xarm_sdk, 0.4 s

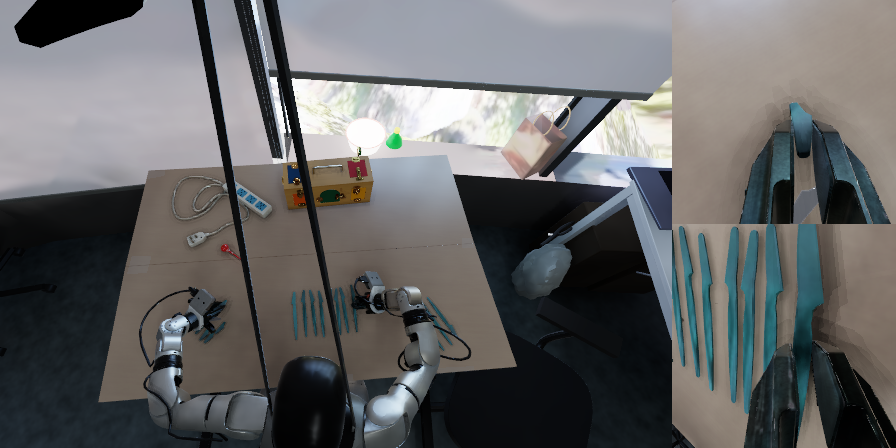R 302 -79 19, 7 61 -79, 23 -78 -59, 11. L 260 330 30, 60 -40 -69, -54 -84 2, 10. Camera 42 -28 1021, 47 3 -88, 9 -100 1
right.set_servo_cartesian([302.4, -79.4, 18.7, -143.3, -11.4, 8.1])
right.set_gripper_position(114)
left.set_servo_cartesian([259.5, 329.6, 30.2, 178.7, -46.0, -31.8])
left.set_gripper_position(106)

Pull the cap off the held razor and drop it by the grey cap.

right.set_servo_cartesian([301.3, -77.0, 25.6, -143.4, -11.3, 8.6])
right.set_gripper_position(248)
left.set_servo_cartesian([256.9, 333.6, 28.7, 179.1, -45.2, -31.4])
left.set_gripper_position(0)
